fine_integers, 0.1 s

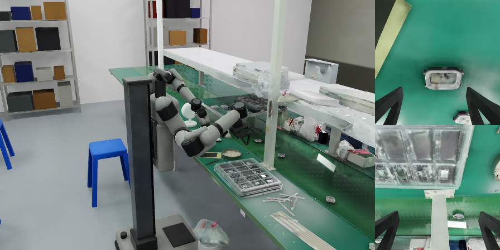R 355 -310 183, 34 -3 -94, 9 100 0, 89. L 344 32 38, 21 1 -98, -12 99 -1, 72. Base. Camera -540 -1611 830, 39 86 -34, 91 -41 0
35514,-31007,18281,1193,27905,-231,8942,34353,3204,3829,-1742,29279,26,7172,0,0,0

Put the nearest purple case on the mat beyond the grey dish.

35515,-30994,18281,1194,27903,-214,8941,34051,3258,3745,-1779,29315,47,7239,0,0,-3
